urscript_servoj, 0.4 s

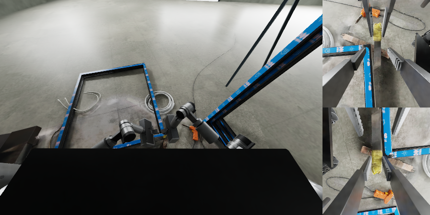R joints 133 -96 -133 -66 34 95 -55, 397 -37 208, -2 21 -98, 99 15 1, 22. L joints -90 -93 145 -102 -12 76 26, 389 16 221, 9 -53 -84, -99 -17 -1, 47. Torso joints 111. Base. Camera 144 0 946, 57 0 -82, 0 -100 0
servoj([2.3157, -1.6717, -2.3239, -1.1588, 0.6018, 1.6540, -0.9547]) # right
rq_move(195) # right
servoj([-1.5746, -1.6276, 2.5363, -1.7842, -0.2058, 1.3178, 0.4452]) # left
rq_move(126) # left
set_torso([0.111])
set_base([0.000, 0.000, 0.0000])

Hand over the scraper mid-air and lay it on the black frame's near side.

servoj([2.3181, -1.6705, -2.3182, -1.1759, 0.6019, 1.6751, -0.9477]) # right
rq_move(255) # right
servoj([-1.5636, -1.6409, 2.5201, -1.7843, -0.1973, 1.3237, 0.4613]) # left
rq_move(127) # left
set_base([0.000, 0.000, 0.0001])
